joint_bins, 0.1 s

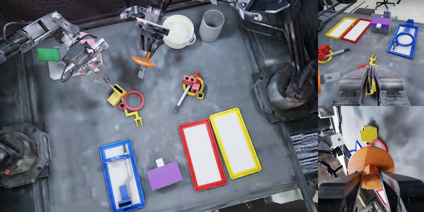R joints -47 35 -11 58 85 -7, 205 -18 119, -69 51 -52, 20 -55 -81, 22. L joints 48 14 17 -55 86 131, 128 117 155, -73 -43 -53, -45 89 -11, 2. Camera -159 20 887, 24 -5 -97, -23 -97 -1

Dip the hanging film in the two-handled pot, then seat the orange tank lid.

128 129 128 130 128 127 0 128 128 128 128 128 128 0
